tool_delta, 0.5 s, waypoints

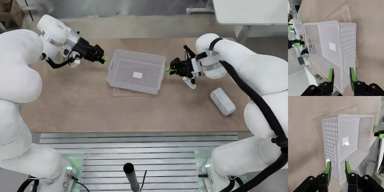R 133 961 631, -75 64 15, -63 -77 12, 30. L -210 964 701, 75 64 -16, -63 77 13, 33. Camera 1063, 0 89 45, 100 0 0

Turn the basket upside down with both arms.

R501499541500499501500 L499501540500500500499
